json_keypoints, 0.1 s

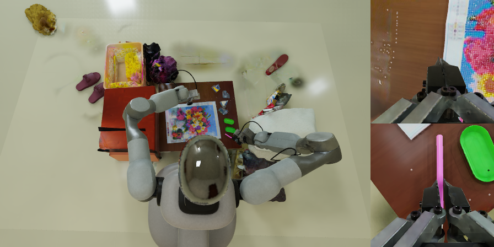R 349 -281 33, 25 39 -89, 84 -55 0, 6. L 623 10 58, 29 -25 -92, -95 -18 -25, 0. Camera -1 49 1401, 31 1 -95, 3 -100 0
{"right": {"points": [318.7, -326.8, 139.6, 337.7, -273.4, 33.0, 359.5, -287.7, 32.9]}, "left": {"points": [588.3, 39.8, 168.4, 613.7, 7.7, 55.1, 632.7, 11.4, 60.1]}}

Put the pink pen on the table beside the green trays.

{"right": {"points": [320.3, -326.2, 134.6, 342.6, -274.4, 28.2, 359.3, -285.4, 28.2]}, "left": {"points": [597.8, 38.7, 157.4, 621.3, 9.4, 43.0, 640.5, 12.4, 47.9]}}
